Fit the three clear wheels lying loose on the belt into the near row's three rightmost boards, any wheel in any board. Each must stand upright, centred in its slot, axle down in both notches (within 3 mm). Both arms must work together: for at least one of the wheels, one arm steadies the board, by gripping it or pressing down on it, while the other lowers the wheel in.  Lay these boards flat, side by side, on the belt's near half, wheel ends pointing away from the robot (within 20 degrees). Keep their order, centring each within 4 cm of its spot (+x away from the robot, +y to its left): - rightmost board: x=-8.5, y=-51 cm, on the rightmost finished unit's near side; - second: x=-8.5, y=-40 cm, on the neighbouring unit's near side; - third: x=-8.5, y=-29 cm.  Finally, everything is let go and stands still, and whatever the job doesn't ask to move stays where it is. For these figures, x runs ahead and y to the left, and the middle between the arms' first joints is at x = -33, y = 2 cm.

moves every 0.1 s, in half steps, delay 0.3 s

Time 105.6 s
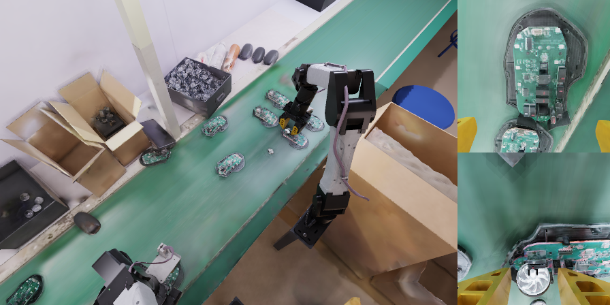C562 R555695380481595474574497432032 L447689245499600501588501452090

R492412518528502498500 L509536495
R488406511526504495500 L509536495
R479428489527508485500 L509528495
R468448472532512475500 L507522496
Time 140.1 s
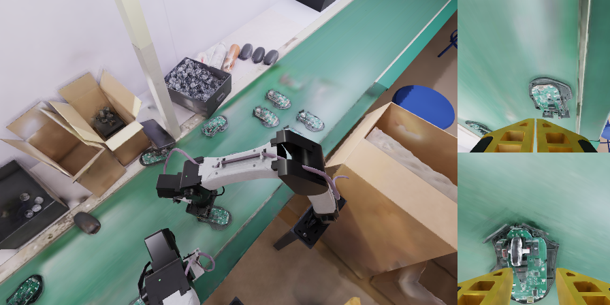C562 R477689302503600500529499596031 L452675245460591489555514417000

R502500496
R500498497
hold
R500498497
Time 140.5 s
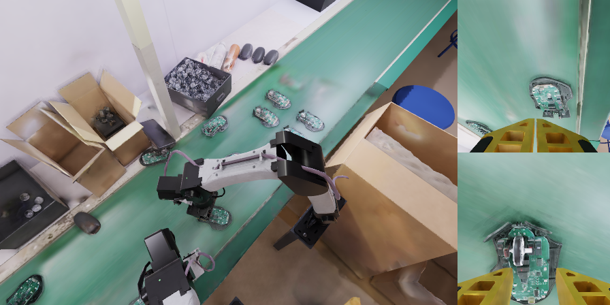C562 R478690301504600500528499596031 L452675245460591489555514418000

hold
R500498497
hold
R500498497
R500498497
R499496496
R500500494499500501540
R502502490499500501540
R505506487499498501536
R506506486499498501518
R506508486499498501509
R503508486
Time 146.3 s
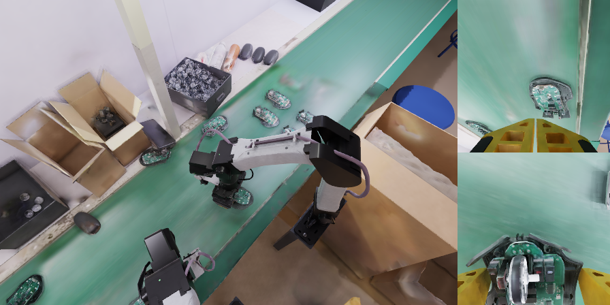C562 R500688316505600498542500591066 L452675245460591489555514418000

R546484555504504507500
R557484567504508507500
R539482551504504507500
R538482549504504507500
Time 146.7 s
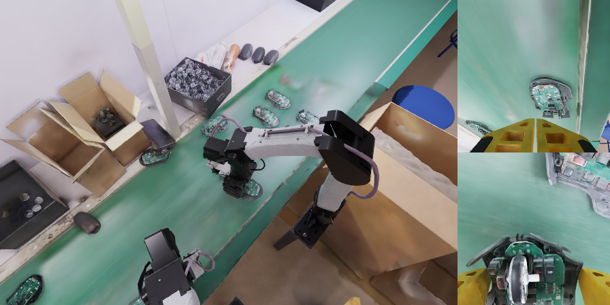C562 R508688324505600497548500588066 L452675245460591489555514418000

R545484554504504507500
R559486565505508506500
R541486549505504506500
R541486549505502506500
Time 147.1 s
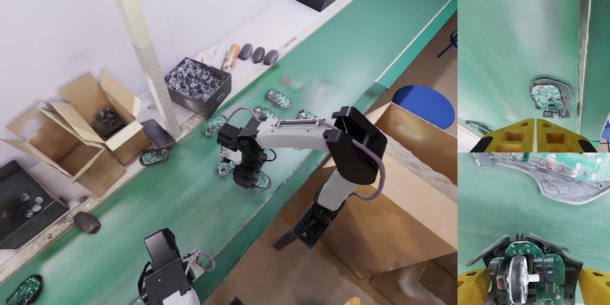C562 R516689332505600496553501585066 L452675245460591489555514418000

R548486557505504506500
R560486567505508506500
R542484548507502504500
R542486548507500504500
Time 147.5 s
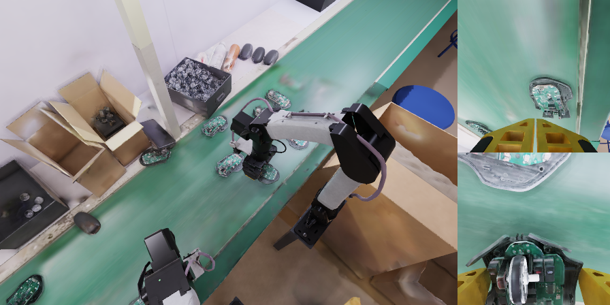C562 R524689340504600495559502581066 L452675245460591489555514418000

R551488554507504504500
R560488564506508503500
R544490547504502502500
R527504540504498502500
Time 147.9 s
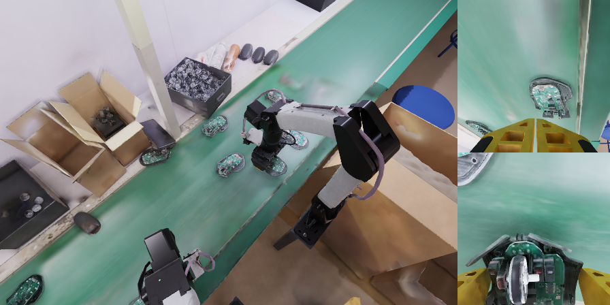C562 R532689347503600495563502578066 L452675245460591489555514418000

R516518540504498502500
R516522540
R513512526
R509510519
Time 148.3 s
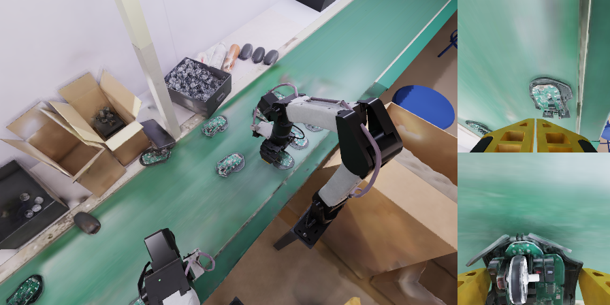C562 R538691353502600496566502575066 L452675245460591489555514418000

R504512516
R504516513
R508516509
R508510506
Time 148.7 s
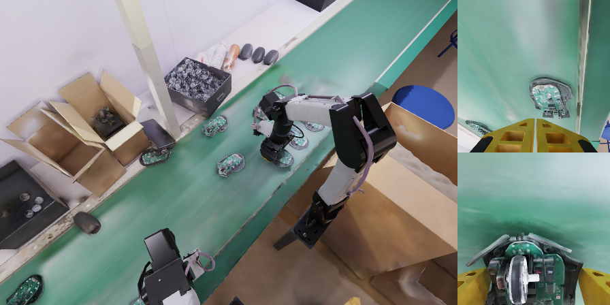C562 R538695356501600497565502576066 L452675245460591489555514418000

R507510507
R507510510
R508510509
R508506506
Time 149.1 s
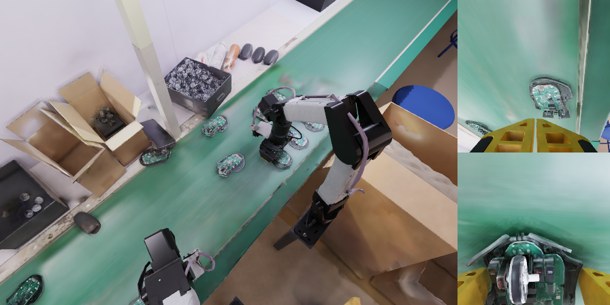C562 R538697357501600497565502576066 L452675245460591489555514418000

R508504506
R508504506
R508504506
R508504506
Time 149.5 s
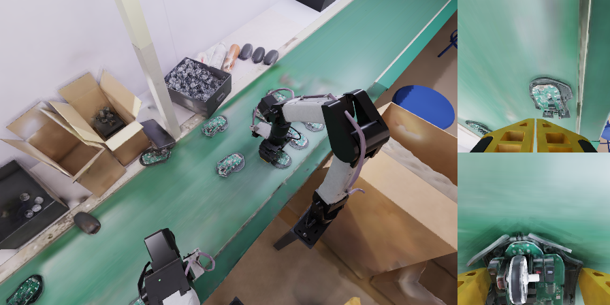C562 R538699357501600496565502576066 L452675245460591489555514418000

R508504506
R508504506
R508504506
R508504506
R508504506
R508504506
R508504506
R508504506
R508504506
R508504506
R504498507504500502523
R498492510507498502523
R500484511508498503513
R501474513511498503500
R502464511508500503500
R502454511507500502500
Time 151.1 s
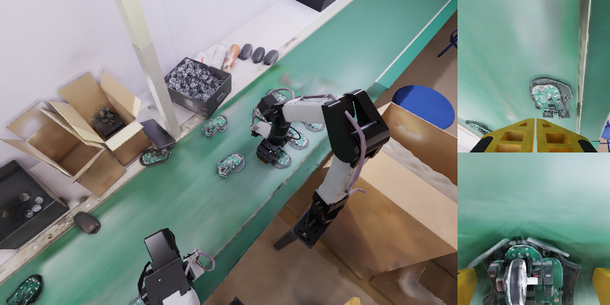C562 R537699358500600498565501576087 L452675245460591489555514418000

R508432509501500499500
R510408513501502499500
R512390516508500503500
R518388513514500506500
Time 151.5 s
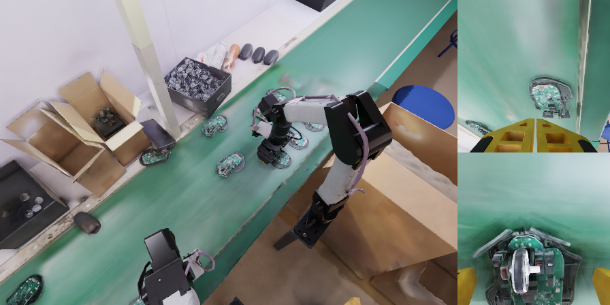C562 R538696355502600494565503576087 L452675245460591489555514418000

R518410510514500506500
R514430512514500506500
R508452514513500505500
R505462517511500503500
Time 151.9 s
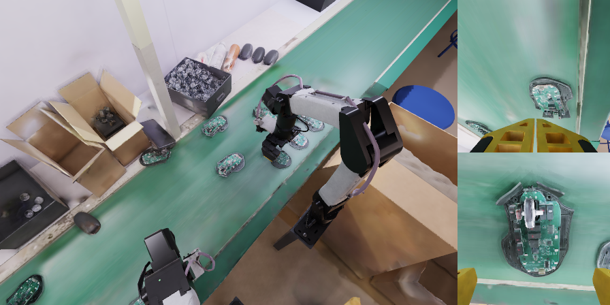C562 R541683353503600493566503575087 L452675245460591489555514418000

R502468520511500503500
R502470520511500503500
R502470520511500503500
R502470520511500503500
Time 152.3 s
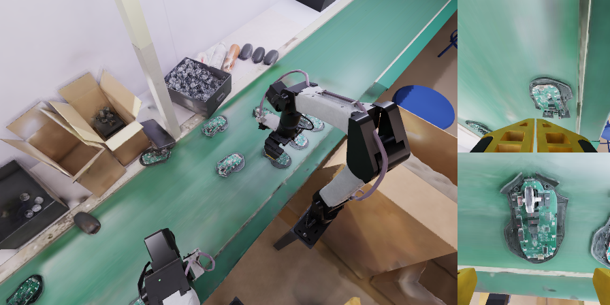C562 R542680353503600494565503576087 L452675245460591489555514418000

R502470520511500503500
R502470520511500503500
R504476516508500503500
R504486510
R503494503
hold
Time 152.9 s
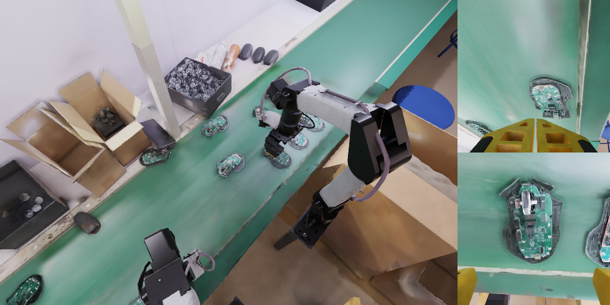C562 R541677355501600497566501575087 L452675245460591489555514418000

R501496501
R500498503
R500498503
R501498501
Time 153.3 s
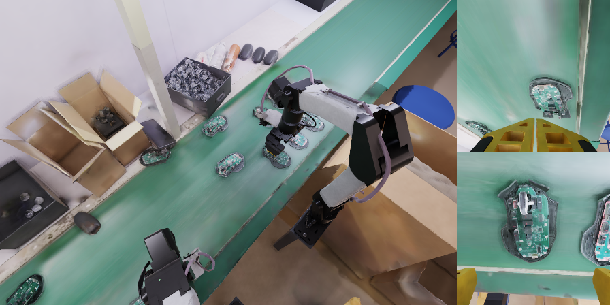C562 R542677355501600498565501576087 L452675245460591489555514418000

hold
L500500500500500500540
L500500500500500500540
L500500500500500500540
L500500500500500500540
L500500500500500500539
L500500500500500500519
hold
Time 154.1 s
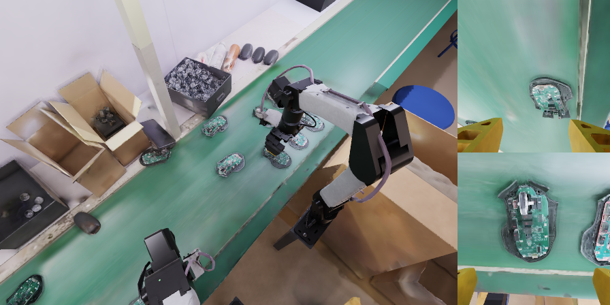C562 R542677355501600498565501576087 L452675245460591489555514418069

hold
hold
hold
hold
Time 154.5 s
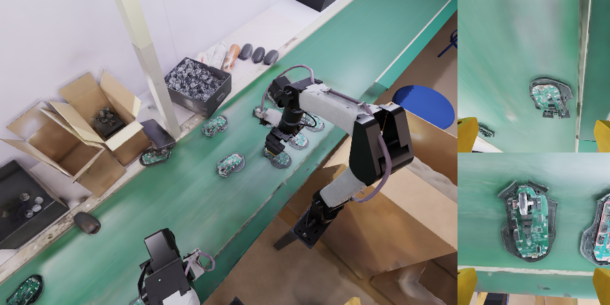C562 R542677355501600498565501576087 L452675245460591489555514418087

hold
hold
hold
hold
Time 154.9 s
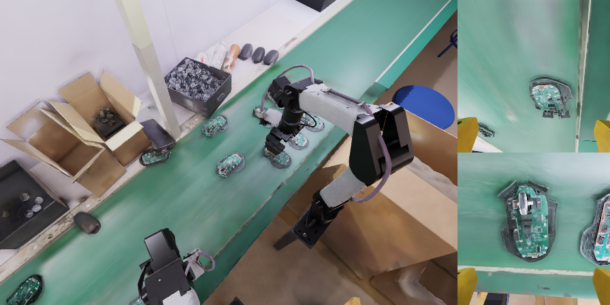C562 R542677355501600498565501576087 L452675245460591489555514418087

hold
hold
hold
hold
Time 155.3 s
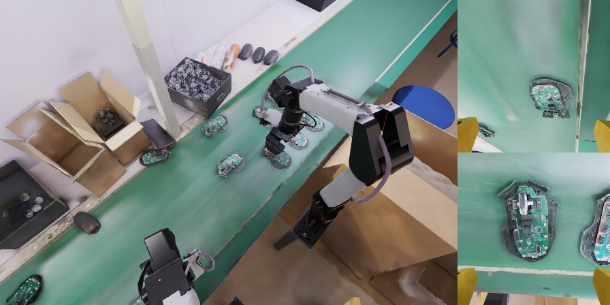C562 R542677355501600498565501576087 L452675245460591489555514418087

hold
hold
hold
hold
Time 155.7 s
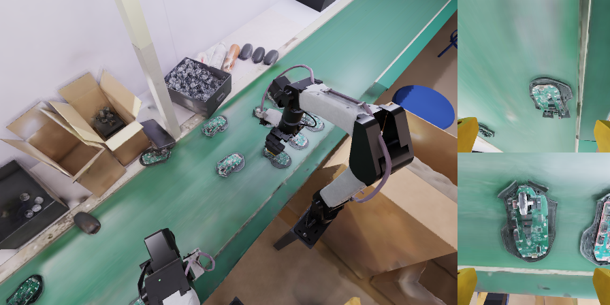C562 R542677355501600498565501576087 L452675245460591489555514418087

done
